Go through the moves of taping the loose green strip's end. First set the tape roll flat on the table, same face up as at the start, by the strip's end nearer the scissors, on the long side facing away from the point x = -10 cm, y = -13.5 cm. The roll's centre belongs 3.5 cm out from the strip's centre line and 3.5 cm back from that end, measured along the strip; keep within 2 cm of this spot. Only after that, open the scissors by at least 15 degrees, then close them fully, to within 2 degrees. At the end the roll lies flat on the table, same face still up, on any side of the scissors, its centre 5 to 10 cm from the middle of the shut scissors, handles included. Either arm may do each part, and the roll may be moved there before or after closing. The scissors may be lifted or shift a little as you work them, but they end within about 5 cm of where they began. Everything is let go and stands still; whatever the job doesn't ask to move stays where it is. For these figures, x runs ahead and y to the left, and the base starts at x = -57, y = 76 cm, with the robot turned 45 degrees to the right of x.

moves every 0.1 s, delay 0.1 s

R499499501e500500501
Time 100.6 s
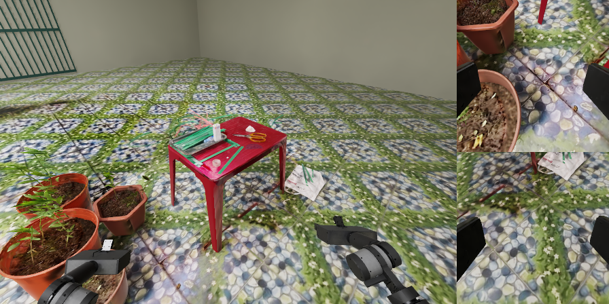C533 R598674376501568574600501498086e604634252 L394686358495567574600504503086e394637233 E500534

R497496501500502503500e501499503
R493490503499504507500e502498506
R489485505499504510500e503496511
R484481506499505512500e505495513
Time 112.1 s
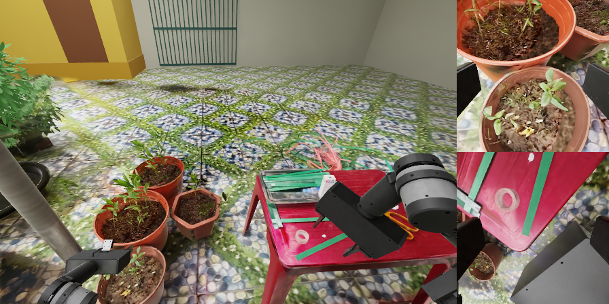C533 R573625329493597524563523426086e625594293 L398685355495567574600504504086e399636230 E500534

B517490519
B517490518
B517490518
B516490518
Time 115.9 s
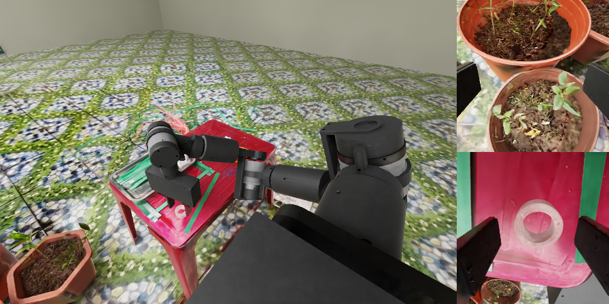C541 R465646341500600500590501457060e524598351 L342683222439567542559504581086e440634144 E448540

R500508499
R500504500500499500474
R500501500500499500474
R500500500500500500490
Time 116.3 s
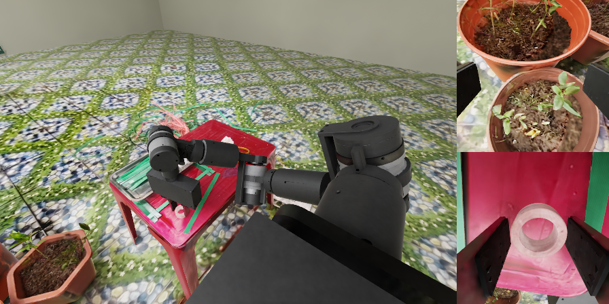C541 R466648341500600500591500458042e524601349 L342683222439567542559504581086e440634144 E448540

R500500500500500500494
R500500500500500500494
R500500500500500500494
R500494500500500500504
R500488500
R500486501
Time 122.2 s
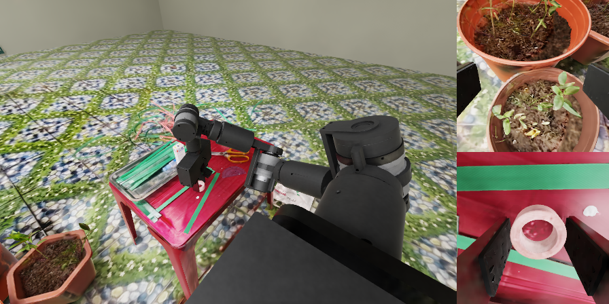C541 R478648368500600501466501406041e537600358 L342683222439567542559504581086e440634144 E448540

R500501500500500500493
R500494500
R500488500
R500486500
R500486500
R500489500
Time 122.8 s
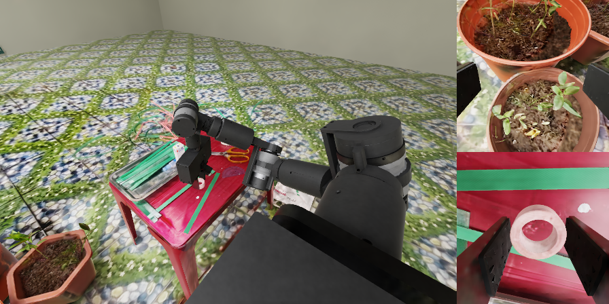C541 R478644368501600501466501406041e536598359 L342683222439567542559504581086e440634144 E448540

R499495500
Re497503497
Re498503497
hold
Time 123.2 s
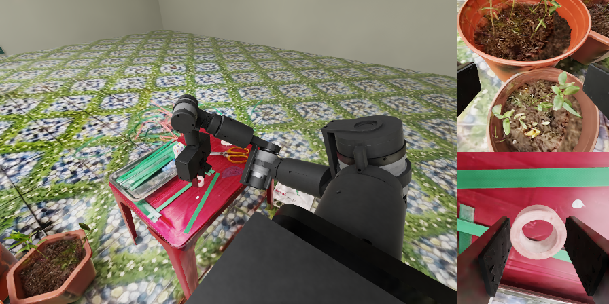C541 R478642368500600501466501406041e535598359 L342683222439567542559504581086e440634144 E448540

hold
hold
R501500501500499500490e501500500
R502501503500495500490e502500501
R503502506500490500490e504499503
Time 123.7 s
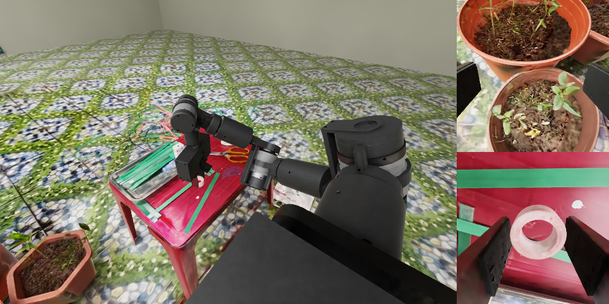C541 R478642368500600501468501405041e535598359 L342683222439567542559504581086e440634144 E448540

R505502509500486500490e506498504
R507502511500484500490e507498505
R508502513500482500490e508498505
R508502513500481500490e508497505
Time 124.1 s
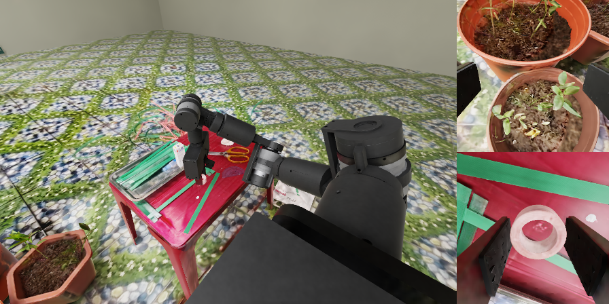C541 R480642372500600501489501401041e537597360 L342683222439567542559504581086e440634144 E448540

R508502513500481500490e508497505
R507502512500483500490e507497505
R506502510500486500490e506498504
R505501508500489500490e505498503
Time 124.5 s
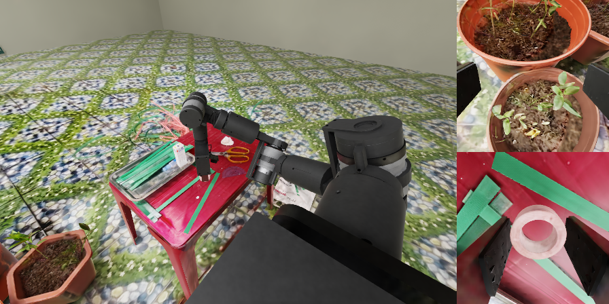C541 R483643377500600501516501401041e541596362 L342683222439567542559504581086e440634144 E448540

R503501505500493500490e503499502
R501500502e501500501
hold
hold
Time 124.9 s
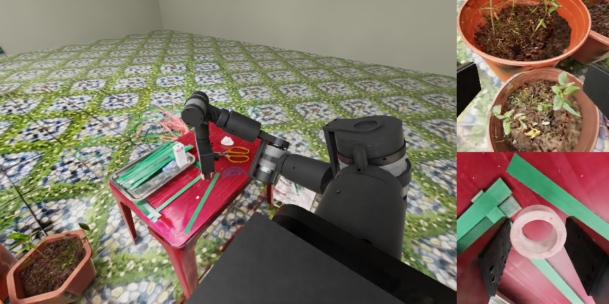C541 R484644379500600501524501403041e542596363 L342683222439567542559504581086e440634144 E448540

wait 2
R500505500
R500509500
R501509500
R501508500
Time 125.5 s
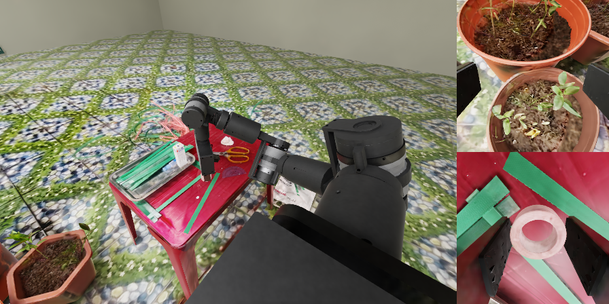C541 R484646379500600500525500403041e542597363 L342683222439567542559504581086e440634144 E448540

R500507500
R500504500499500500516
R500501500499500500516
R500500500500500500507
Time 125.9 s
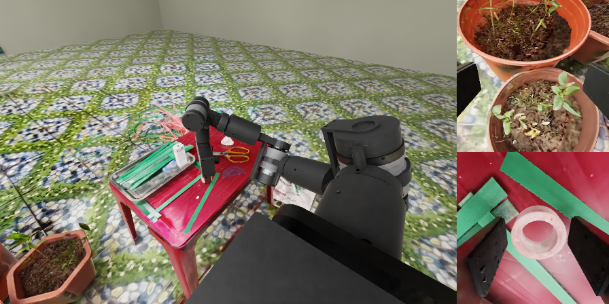C541 R485648379500600500524500403052e543598362 L342683222439567542559504581086e440634144 E448540

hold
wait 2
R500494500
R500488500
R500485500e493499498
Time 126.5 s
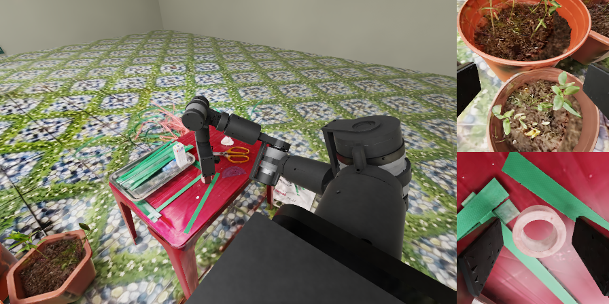C541 R484647379500600500525500403056e542597362 L342683222439567542559504581086e440634144 E448540

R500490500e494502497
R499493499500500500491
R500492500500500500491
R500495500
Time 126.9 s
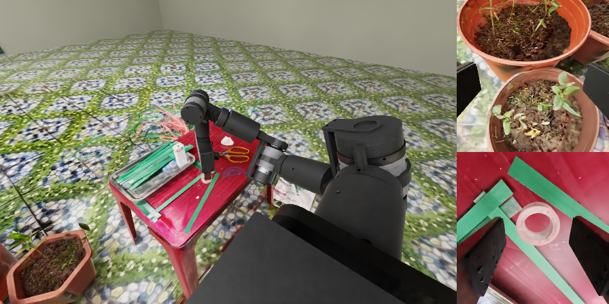C541 R485642379500600500524500403050e541597362 L342683221439567542559504581086e440634144 E448540

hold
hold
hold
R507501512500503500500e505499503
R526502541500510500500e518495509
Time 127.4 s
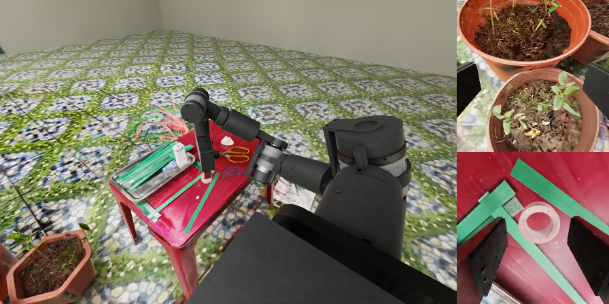C541 R485642380500600500524500403048e542596363 L342683221439567542559504581086e440634144 E448540

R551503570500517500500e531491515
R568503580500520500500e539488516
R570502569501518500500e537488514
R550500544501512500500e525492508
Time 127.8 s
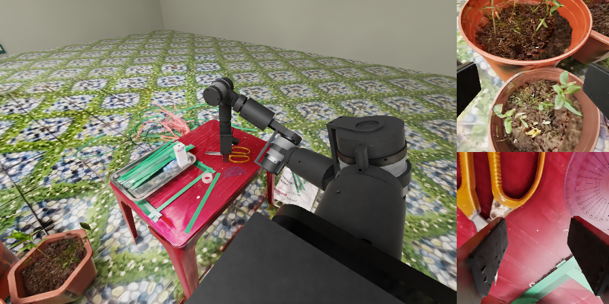C541 R507643407500600500501500400048e552593368 L342683222439567542559504581086e440634144 E448540

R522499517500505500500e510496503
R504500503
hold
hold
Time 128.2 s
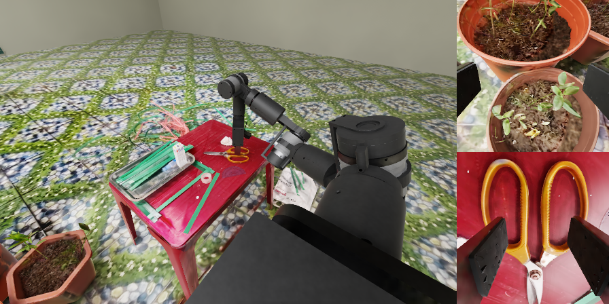C541 R516643415500600500494500400048e558591370 L342683221439567542559504581086e440634144 E448540

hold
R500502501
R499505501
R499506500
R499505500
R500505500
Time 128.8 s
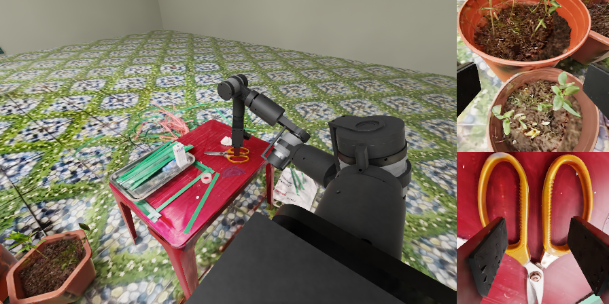C541 R515644415500600500494500400048e558591369 L342683221439567542559504581086e440634144 E448540

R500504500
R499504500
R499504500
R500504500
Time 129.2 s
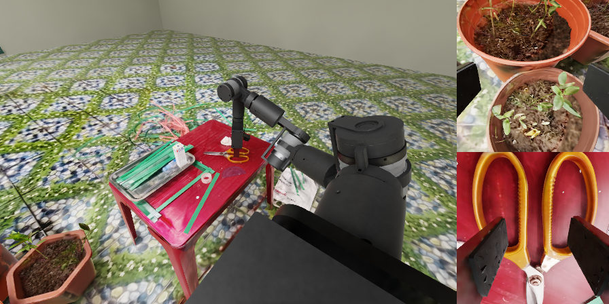C541 R515646415500600500494500400048e558592369 L342683221439567542559504581086e440634144 E448540

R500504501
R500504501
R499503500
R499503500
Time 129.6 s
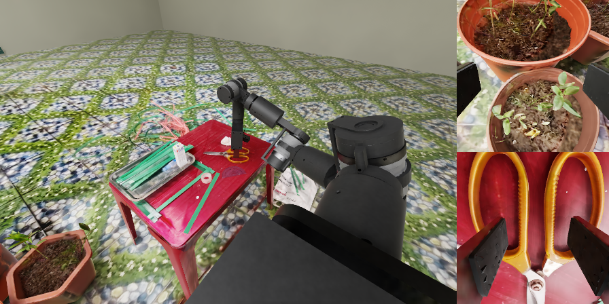C541 R515648415500600500494500400048e558592369 L342683221439567542559504581086e440634144 E448540

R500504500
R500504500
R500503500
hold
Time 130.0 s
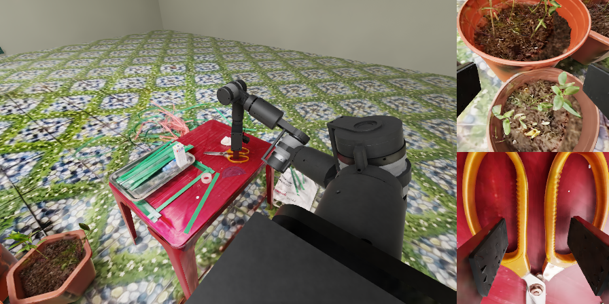C541 R515649415500600500494500400048e557593369 L342683221439567542559504581086e440634144 E448540

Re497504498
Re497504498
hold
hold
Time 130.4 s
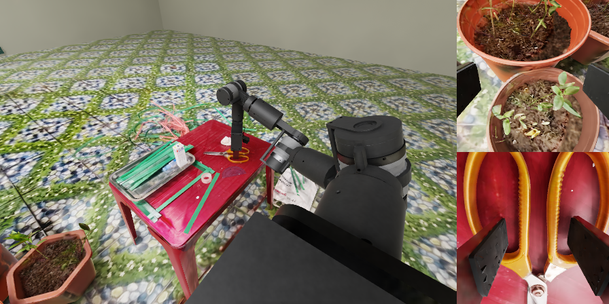C541 R514649415500600500494500400048e557594368 L342683221439567542559504581086e440634144 E448540

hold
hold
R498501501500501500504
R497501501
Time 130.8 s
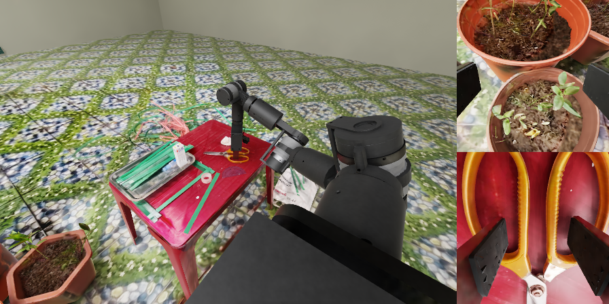C541 R514649415500600500494500400049e557594368 L342683221439567542559504581086e440634144 E448540

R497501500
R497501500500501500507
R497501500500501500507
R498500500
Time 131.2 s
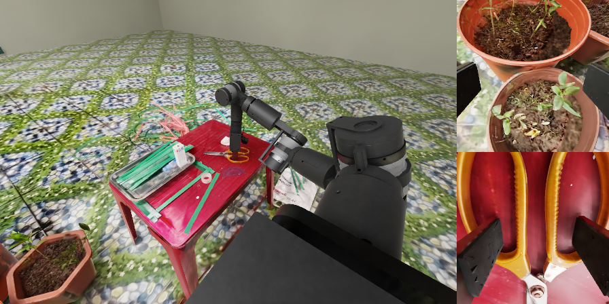C541 R513650415500600500492500400057e556594368 L342683221439567542559504581086e440634144 E448540

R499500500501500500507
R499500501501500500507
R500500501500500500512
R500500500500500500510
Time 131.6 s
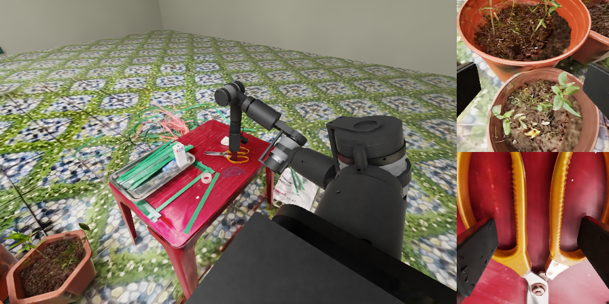C541 R513650415500600501492501400068e555594368 L342683221439567542559504581086e440634144 E448540

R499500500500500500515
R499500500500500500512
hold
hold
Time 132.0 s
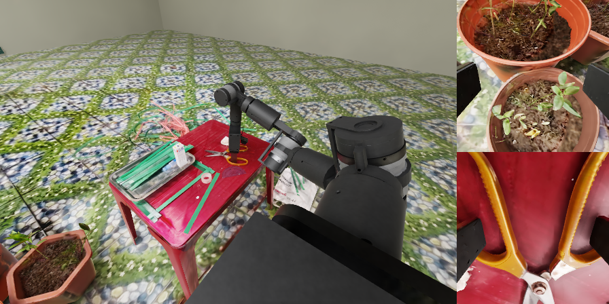C541 R513650415500600501492500400086e555594368 L342683221439567542559504581086e440634144 E448540

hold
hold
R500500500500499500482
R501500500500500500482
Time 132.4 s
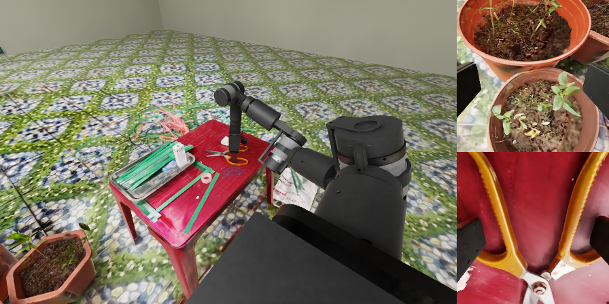C541 R513650415500600501492501400080e555594368 L342683221439567542559504581086e440634144 E448540

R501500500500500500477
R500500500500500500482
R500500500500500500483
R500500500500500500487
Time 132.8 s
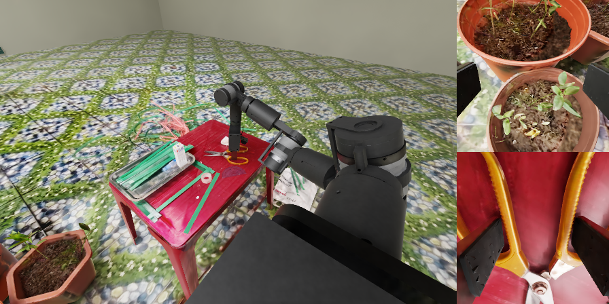C541 R513650415500600501492501400051e555594368 L342683221439567542559504581086e440634144 E448540

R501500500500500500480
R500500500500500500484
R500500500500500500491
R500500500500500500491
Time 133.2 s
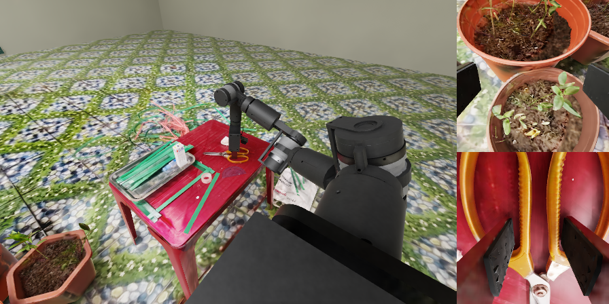C541 R513650415500600501492501400037e555594368 L342683221439567542559504581086e440634144 E448540

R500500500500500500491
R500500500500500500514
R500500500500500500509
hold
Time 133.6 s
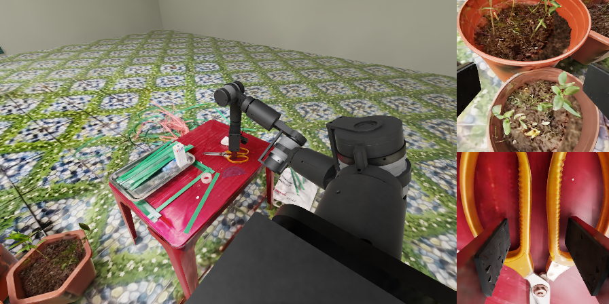C541 R513650415500600501492501400046e555594368 L342683221439567542559504581086e440634144 E448540

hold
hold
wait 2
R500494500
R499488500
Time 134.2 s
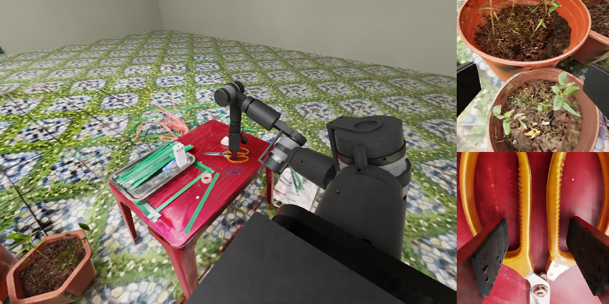C541 R513650415500600501492501400046e555594368 L342683221439567542559504581086e440634144 E448540

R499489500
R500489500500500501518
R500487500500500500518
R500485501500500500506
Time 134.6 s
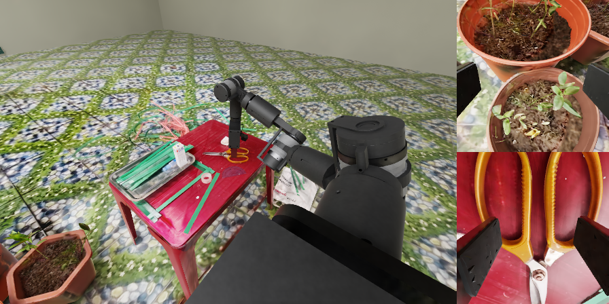C541 R513645415500600501493501400061e555592369 L342683221439567542559504581086e440634144 E448540

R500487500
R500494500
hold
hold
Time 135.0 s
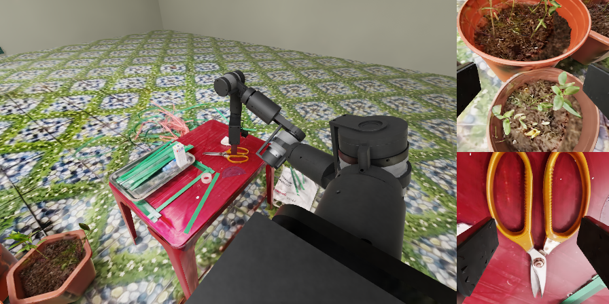C541 R512641415500600501493501400064e554590370 L342683221439567542559504581086e440634144 E448540

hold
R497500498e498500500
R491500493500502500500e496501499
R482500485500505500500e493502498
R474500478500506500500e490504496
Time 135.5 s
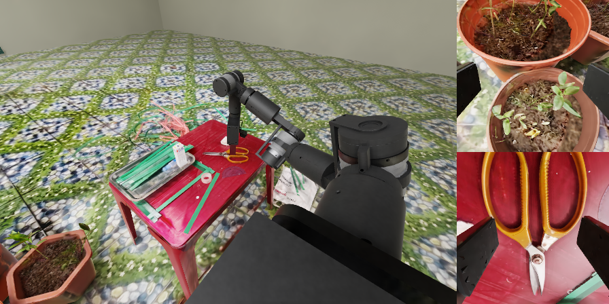C541 R510641414499600501489501401064e553591369 L342683221439567542559504581086e440634144 E448540

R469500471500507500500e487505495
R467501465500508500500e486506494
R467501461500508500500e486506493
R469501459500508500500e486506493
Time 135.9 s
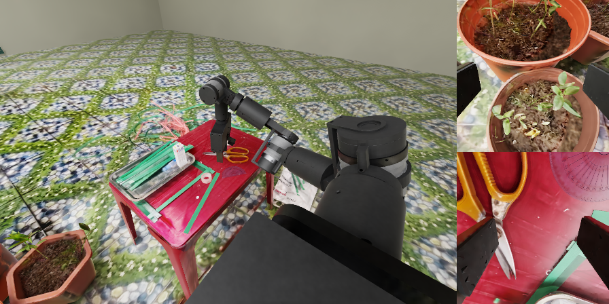C541 R497641401499600501477501403064e548592367 L342683221439567542559504581086e440634144 E448540

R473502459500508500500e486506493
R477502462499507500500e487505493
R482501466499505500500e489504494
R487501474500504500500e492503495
